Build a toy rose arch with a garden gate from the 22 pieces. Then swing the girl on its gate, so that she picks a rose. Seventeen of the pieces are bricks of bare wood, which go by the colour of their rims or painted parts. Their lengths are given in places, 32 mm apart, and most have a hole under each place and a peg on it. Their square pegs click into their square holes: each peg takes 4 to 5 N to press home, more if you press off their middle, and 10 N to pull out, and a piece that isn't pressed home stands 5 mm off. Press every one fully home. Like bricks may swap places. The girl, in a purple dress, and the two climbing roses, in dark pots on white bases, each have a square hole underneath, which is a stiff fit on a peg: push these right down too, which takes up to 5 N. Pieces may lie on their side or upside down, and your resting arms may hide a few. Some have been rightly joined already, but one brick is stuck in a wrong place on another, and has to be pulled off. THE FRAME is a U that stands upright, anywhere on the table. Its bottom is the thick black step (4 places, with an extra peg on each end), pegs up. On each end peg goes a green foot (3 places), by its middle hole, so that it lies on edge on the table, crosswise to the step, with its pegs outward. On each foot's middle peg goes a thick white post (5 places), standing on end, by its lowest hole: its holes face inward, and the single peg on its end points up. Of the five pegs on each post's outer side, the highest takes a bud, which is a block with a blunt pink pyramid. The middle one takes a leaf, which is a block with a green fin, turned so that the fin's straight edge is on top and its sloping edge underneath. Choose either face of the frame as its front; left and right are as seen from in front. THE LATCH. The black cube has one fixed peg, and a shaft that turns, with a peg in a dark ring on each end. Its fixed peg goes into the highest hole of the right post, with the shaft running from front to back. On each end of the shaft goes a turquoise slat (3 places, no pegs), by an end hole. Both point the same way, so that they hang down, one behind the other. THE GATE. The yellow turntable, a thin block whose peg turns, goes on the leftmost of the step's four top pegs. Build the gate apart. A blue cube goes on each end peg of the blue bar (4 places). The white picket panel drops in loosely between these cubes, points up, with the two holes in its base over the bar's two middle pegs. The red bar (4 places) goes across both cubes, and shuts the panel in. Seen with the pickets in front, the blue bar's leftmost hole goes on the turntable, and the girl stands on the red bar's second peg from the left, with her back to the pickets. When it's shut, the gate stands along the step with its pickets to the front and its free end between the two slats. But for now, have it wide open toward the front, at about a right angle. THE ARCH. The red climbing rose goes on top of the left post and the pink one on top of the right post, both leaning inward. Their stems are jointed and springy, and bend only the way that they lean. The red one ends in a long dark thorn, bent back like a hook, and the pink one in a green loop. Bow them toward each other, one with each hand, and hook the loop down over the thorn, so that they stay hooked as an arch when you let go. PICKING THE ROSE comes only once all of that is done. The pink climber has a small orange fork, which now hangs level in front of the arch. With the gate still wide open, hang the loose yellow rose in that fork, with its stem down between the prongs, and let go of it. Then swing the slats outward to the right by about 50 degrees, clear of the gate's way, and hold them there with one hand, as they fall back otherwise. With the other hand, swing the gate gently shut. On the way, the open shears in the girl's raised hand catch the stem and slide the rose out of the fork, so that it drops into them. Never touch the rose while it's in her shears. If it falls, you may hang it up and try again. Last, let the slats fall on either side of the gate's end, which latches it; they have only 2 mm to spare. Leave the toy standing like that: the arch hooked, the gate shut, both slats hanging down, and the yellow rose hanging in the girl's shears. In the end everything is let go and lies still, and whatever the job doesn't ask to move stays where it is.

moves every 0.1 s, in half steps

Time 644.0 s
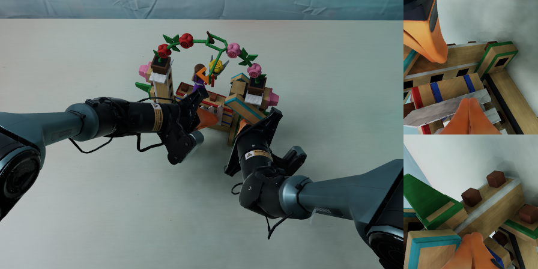C561 R531657350499549587451576457000 L514657349581551531453586480000

L505498507500488500500
L505496507500488498500
L501498504500492498500
hold
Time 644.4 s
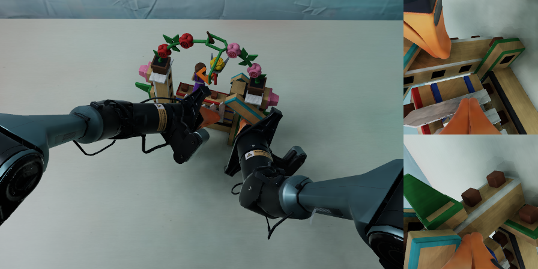C561 R531657350499549587451576457000 L515657351579550535455586477000

hold
L497498496
L497498496
hold
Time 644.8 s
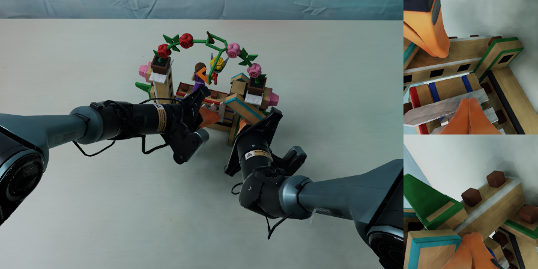C561 R531657350499549587451576457000 L514658351579550535455586477000

L500496498
L500496498
L500496498
L500496498
L500496498
L500496498
L500496498
L500496498
L500496498
L502496498
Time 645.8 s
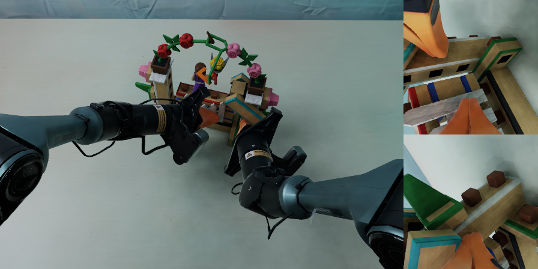C561 R531657350499549587451576457000 L514658350579551535455586477000

L500496500
L500496500
hold
hold
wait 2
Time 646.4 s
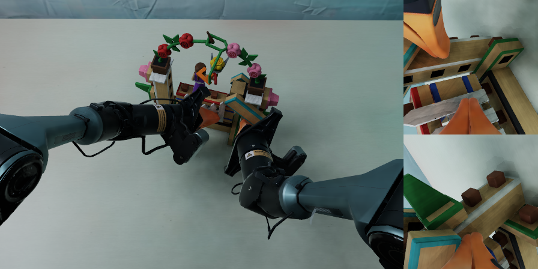C561 R531657350499549587451576457000 L514657350579550535455586477000

hold
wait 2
R493504503 L497500496
R489506504 L494498491
R479508506 L489494484
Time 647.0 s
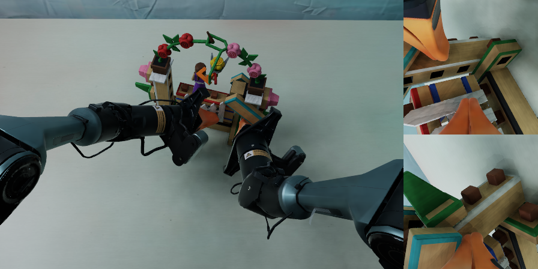C561 R530657350499548587450576457000 L514657349579551535455586477000

R473512509 L484492479
R469514510 L481488473
R469514510 L480488469
R471512510 L481488475
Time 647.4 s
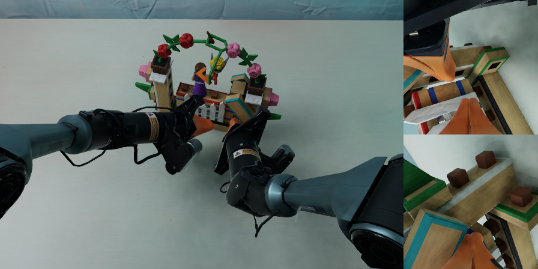C561 R525658351498548588450576457000 L511656344578552535454586477000

R475510509 L484488483
R484510499 L490490492
R490508490 L496492499
R491510475 L500494502
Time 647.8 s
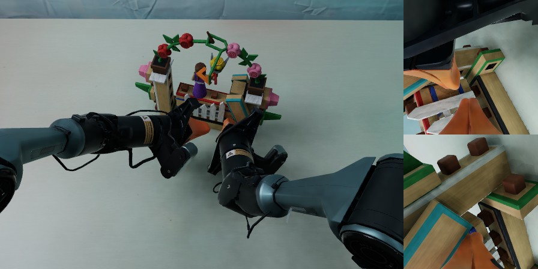C561 R522658351499548588450576458000 L509655342578551535454586477000

R491510463 L500496502
R494506458 L500496502
R498500460 L500494502
R502494465 L500496502
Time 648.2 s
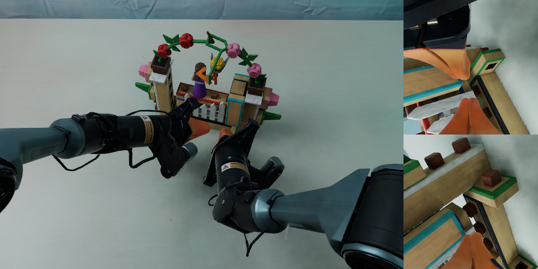C561 R520658344499548588451576457000 L509655342578551535454586477000

R503492475 L500496502
R504494479 L500496502
R504496481 L500496502
R504496481 L500496502
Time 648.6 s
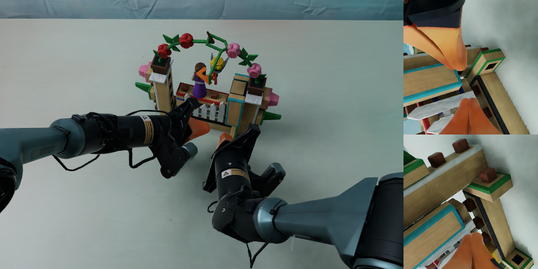C561 R520657341499548588450576458000 L509655342578551535454586477000

R505496483 L500496502
R505496483
R504498489
R505500493
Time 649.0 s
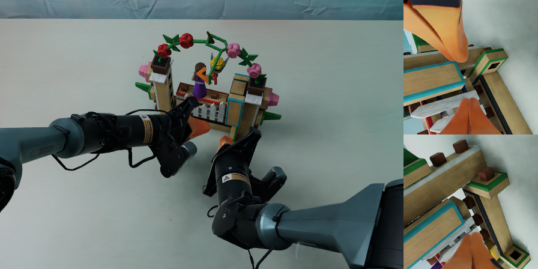C561 R520656339499548588450576458000 L509654342579550535455586478000

R504502497
R504504497
R504504497
R504504499
R504504499
R504504497
R504504497
R504504499
R504504499
R504504497
R504504497
R504504497
R504504499
R504504499
R504502499
R502502500
R502502498
R502502498
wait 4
R497498482498498498500 L495498485
R491492465495494497500 L492498469
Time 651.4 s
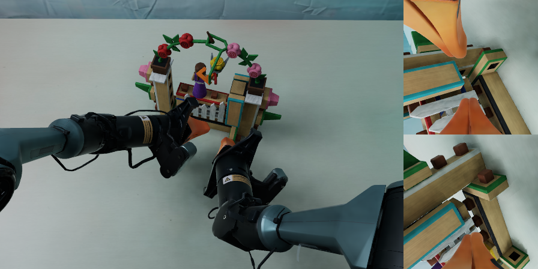C561 R520656337499549587451576457000 L509655342579551535455586477000

R485464474495480497506 L481484453500500500514
R480438492495466497506 L475466446502502500512
R484450503496472499506 L482466461502502498507
R479444508500466498512 L473456456502504498540
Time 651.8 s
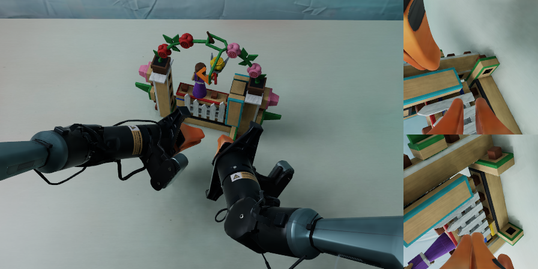C561 R517647335488550586458575450005 L505651335579550535455586477020

R475434509504460499512 L460446449500502498540
R473422507510452498515 L444436439500502500540
R474418503514450497510 L437436439498500502540
R477424496517450493513 L457460455498500502540
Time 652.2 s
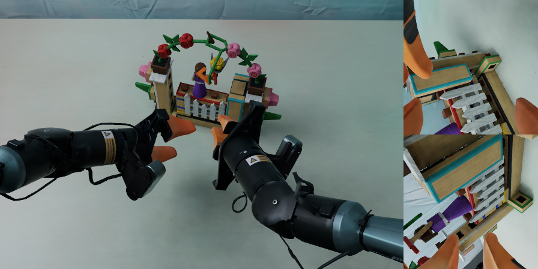C561 R514634337468546583469578445025 L496641327579550536456587478084

R480430490518450488509 L479482474498500502523
R483440483519452484510 L493496487498500502507
R486448478521454480507 L497498493
R489460476520458476509 L497498494
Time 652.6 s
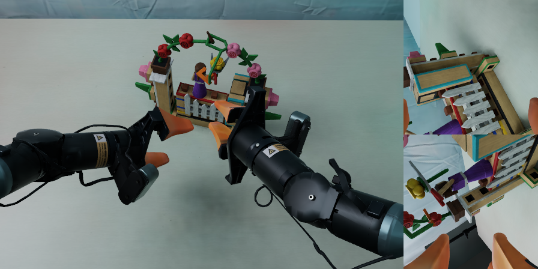C561 R512623335451540577489585449039 L495640325579550535455587478099

R493466473521460474506 L497498496
R497476472521460472507 L497498496
R498482470521462470505 L497498496
R500490469520464468506 L497498496
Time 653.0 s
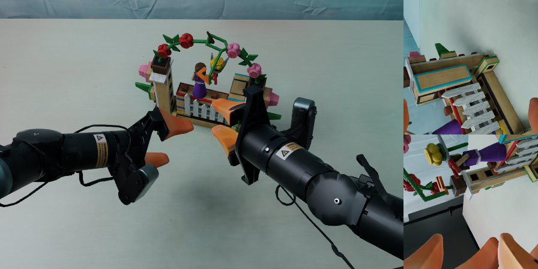C561 R511618330441539571511591460048 L495640325579550535455586477099

R502494469520464466500 L497498496
R505502471520466464506
R507506470519468462500
R511512471519468462506
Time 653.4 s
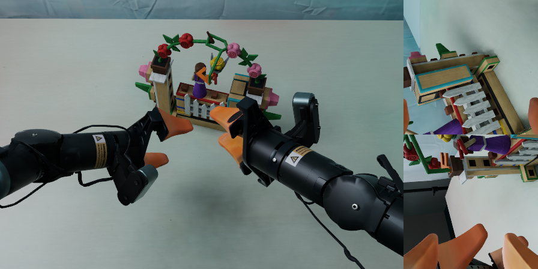C561 R511618325436542564534590474056 L495639325579550535455586478099

R513514473519470462505
R515518473519470460507
R518522474519472460505
R520526478518472458507
